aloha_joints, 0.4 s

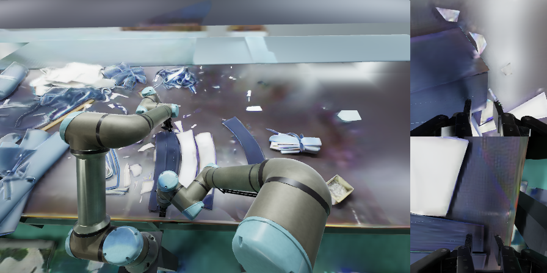R joints 143 -73 123 -153 -82 -36, 185 224 45, 0 25 -97, -100 0 0, 31. L joints 82 -49 78 -121 -105 88, 724 264 47, -2 -26 -97, 100 -9 0, 31. Camera -93 1 915, 65 2 -76, 1 -100 -2
[1.432, -0.848, 1.368, -2.106, -1.838, 1.533, 0.36, 2.488, -1.271, 2.144, -2.665, -1.425, -0.630, 0.36]

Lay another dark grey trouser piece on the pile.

[1.432, -0.837, 1.369, -2.116, -1.838, 1.533, 0.35, 2.484, -1.256, 2.152, -2.685, -1.423, -0.634, 0.35]
